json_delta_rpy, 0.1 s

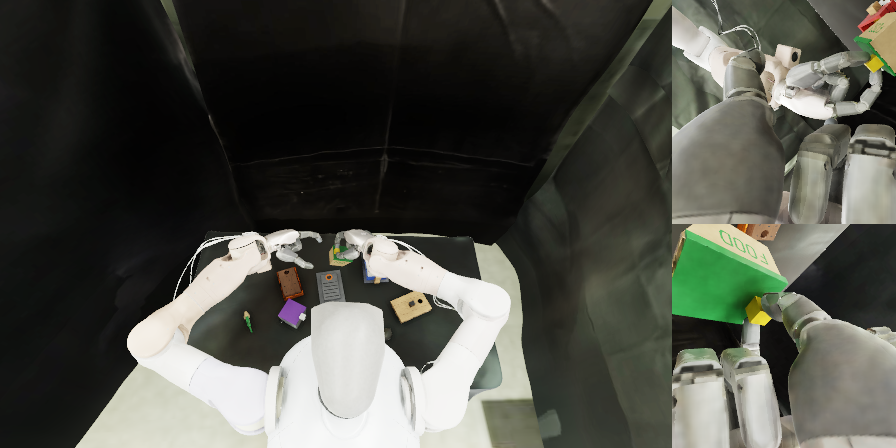R 505 12 253, 1 57 -82, -100 1 0, 13, tips -41 -86 196, -40 -106 195, -22 -78 97, -3 -80 91, 16 -85 80. L 442 94 340, -23 -75 -62, 97 -26 -4, 87, tips -58 49 197, -57 151 197, -25 78 97, -3 80 93, 15 86 83. Camera -113 10 1352, 56 0 -83, 0 -100 -1

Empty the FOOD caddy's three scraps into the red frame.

{"right": {"grip": 0.00}, "left": {"position": {"x": 8.1, "y": -8.1, "z": -7.2}, "rotation": {"roll": -4.5, "pitch": 0.6, "yaw": 1.4}, "grip": 0.91}}
